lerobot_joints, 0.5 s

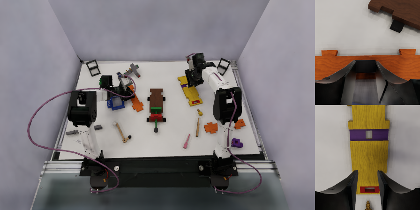R joints 11 123 104 -44 -2 -6, 485 -212 83, 45 13 -88, 29 -96 1, 35. L joints -3 118 66 6 52 39, 453 166 36, 40 -81 -44, -90 -44 0, 34. Camera -184 -1 961, 51 1 -86, 0 -100 -1
{"right_j1.pos": 11.0, "right_j2.pos": 122.7, "right_j3.pos": 103.6, "right_j4.pos": -43.6, "right_j5.pos": -2.3, "right_j6.pos": -5.7, "right_grip.pos": 37, "left_j1.pos": -2.9, "left_j2.pos": 117.8, "left_j3.pos": 66.0, "left_j4.pos": 6.1, "left_j5.pos": 52.3, "left_j6.pos": 38.6, "left_grip.pos": 36}

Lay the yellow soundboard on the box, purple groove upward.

{"right_j1.pos": 11.0, "right_j2.pos": 122.7, "right_j3.pos": 103.6, "right_j4.pos": -43.6, "right_j5.pos": -2.3, "right_j6.pos": -5.7, "right_grip.pos": 38, "left_j1.pos": -2.8, "left_j2.pos": 113.5, "left_j3.pos": 68.7, "left_j4.pos": -1.0, "left_j5.pos": 52.3, "left_j6.pos": 38.7, "left_grip.pos": 0}
